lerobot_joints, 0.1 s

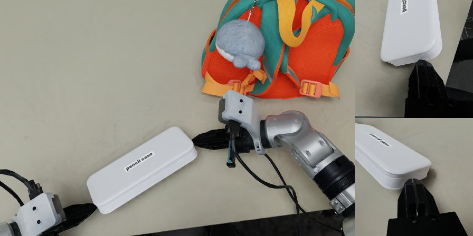R joints -49 -48 49 16 46 13 53, 289 -18 59, 5 89 -45, 97 -14 -18, 0. L joints 20 79 -18 -12 -46 -20 -39, 172 172 51, 40 -76 -51, -87 -49 4, 0. Camera 100 22 681, 35 0 -93, -1 -100 0
{"right_j1.pos": -49.1, "right_j2.pos": -48.1, "right_j3.pos": 49.1, "right_j4.pos": 15.9, "right_j5.pos": 45.9, "right_j6.pos": 13.5, "right_j7.pos": 53.3, "right_grip.pos": 0, "left_j1.pos": 19.7, "left_j2.pos": 79.3, "left_j3.pos": -17.7, "left_j4.pos": -11.8, "left_j5.pos": -46.3, "left_j6.pos": -20.2, "left_j7.pos": -38.7, "left_grip.pos": 0}

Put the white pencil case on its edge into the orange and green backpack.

{"right_j1.pos": -48.5, "right_j2.pos": -48.9, "right_j3.pos": 47.6, "right_j4.pos": 12.8, "right_j5.pos": 54.9, "right_j6.pos": 23.1, "right_j7.pos": 53.8, "right_grip.pos": 0, "left_j1.pos": 15.9, "left_j2.pos": 79.9, "left_j3.pos": -17.6, "left_j4.pos": -11.6, "left_j5.pos": -56.3, "left_j6.pos": -15.9, "left_j7.pos": -45.0, "left_grip.pos": 0}
